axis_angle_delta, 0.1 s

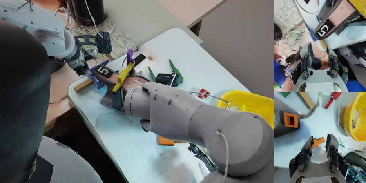R 465 -104 128, 48 -19 -85, 24 -91 33, 40. L 453 232 173, 36 -11 -93, -71 -68 -19, 44. Camera 16 -229 986, 46 28 -84, 52 -85 0

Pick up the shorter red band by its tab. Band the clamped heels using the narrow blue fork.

right position: 4.6 -0.8 -0.2; rotation: 0.45 -0.47 -0.76 18.7; gripper: 3.9
left position: -2.0 1.5 -3.5; rotation: -0.31 -0.30 0.90 15.0; gripper: 4.4
